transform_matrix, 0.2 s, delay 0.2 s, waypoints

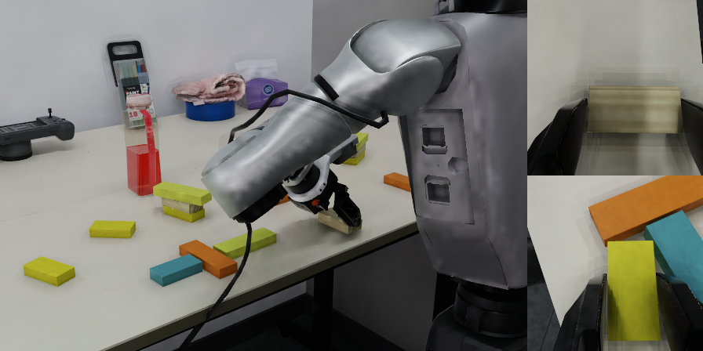R 196 -255 15, 28 65 -71, 92 -40 -1, 29. L 198 8 22, 2 -70 -71, -100 -3 0, 59. Camera -393 630 386, 73 -60 -34, -63 -77 0
right matrix: 0.286 0.917 0.277 0.196 0.648 -0.398 0.649 -0.255 0.706 -0.006 -0.708 0.015; gripper: 0.029
left matrix: 0.023 -0.999 0.025 0.198 -0.709 -0.034 -0.704 0.008 0.705 -0.001 -0.710 0.022; gripper: 0.059

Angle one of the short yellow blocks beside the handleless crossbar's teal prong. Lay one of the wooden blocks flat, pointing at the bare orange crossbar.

right matrix: 0.293 0.917 0.271 0.195 0.648 -0.399 0.649 -0.254 0.703 -0.015 -0.711 0.013; gripper: 0.000
left matrix: 0.040 -0.999 0.019 0.194 -0.708 -0.042 -0.705 0.008 0.705 0.014 -0.709 0.018; gripper: 0.018
